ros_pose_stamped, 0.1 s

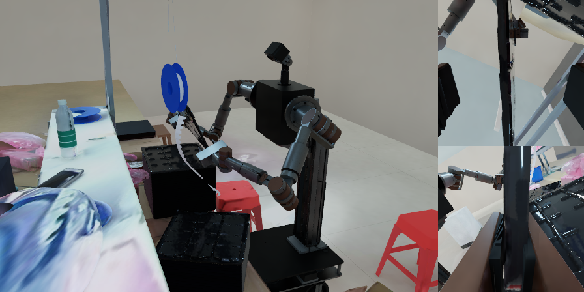R 382 -373 1121, 2 100 -1, 90 -2 -44, 7. L 391 40 1122, -3 -100 1, 91 -3 -41, 67. Camera 950 1734 1774, -32 -88 -34, -94 35 0
right_pose: {position: {x: 0.3824, y: -0.3726, z: 1.1208}, orientation: {x: -0.607, y: -0.372, z: -0.377, w: 0.593}}
right_gripper: {position: 0.0075}
left_pose: {position: {x: 0.3905, y: 0.0400, z: 1.1223}, orientation: {x: 0.391, y: 0.585, z: -0.604, w: 0.375}}
left_gripper: {position: 0.0675}

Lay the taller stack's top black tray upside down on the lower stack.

right_pose: {position: {x: 0.3830, y: -0.3732, z: 1.1208}, orientation: {x: -0.605, y: -0.373, z: -0.383, w: 0.590}}
right_gripper: {position: 0.0000}
left_pose: {position: {x: 0.3906, y: 0.0288, z: 1.1221}, orientation: {x: 0.385, y: 0.591, z: -0.606, w: 0.367}}
left_gripper: {position: 0.0655}
